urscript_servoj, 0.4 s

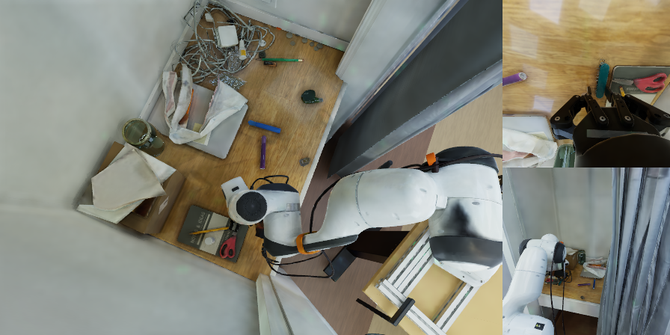R joints 26 46 10 -97 -17 151 22, 580 403 26, 14 7 -99, -41 91 0, 38. Camera 498 421 1102, 13 -14 -98, -73 -68 0
servoj([0.4457, 0.8043, 0.1702, -1.6974, -0.2969, 2.6285, 0.3888])
rq_move(145)

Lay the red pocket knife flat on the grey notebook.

servoj([0.4376, 0.8208, 0.1654, -1.6865, -0.3059, 2.6482, 0.3703])
rq_move(148)
